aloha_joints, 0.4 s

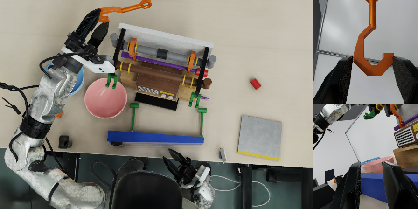R joints 21 -1 12 5 37 -31 74, 157 -27 80, 53 72 45, 85 -43 -32, 25. L joints -60 76 -24 -2 -2 1 -14, 407 162 357, 88 -44 15, 8 -18 -98, 47. Camera 77 -5 940, 26 3 -97, 13 -99 0
[-1.040, 1.334, -0.423, -0.034, -0.028, 0.019, -0.248, 0.57, 0.369, -0.011, 0.216, 0.090, 0.643, -0.542, 1.292, 0.30]

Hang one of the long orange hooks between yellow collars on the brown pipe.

[-1.138, 1.297, -0.468, -0.052, 0.062, -0.106, -0.297, 0.41, 0.369, -0.011, 0.216, 0.090, 0.643, -0.542, 1.292, 0.29]
